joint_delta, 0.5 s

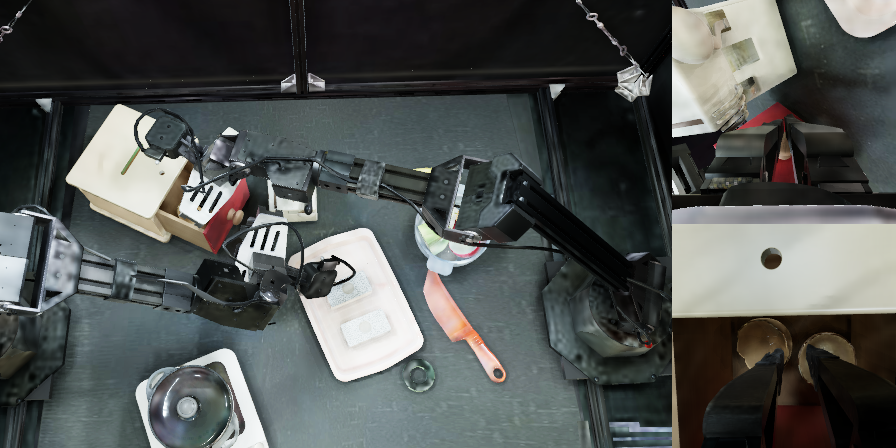R joints -19 49 -43 0 54 9, 207 165 65, 15 45 -88, 89 -44 -7, 14. L joints -1 25 14 54 71 -15, 156 81 58, 76 8 -64, -63 31 -71, 0. Camera -215 -23 1007, 36 -2 -93, -4 -100 1

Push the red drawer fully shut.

R500358602507522495501
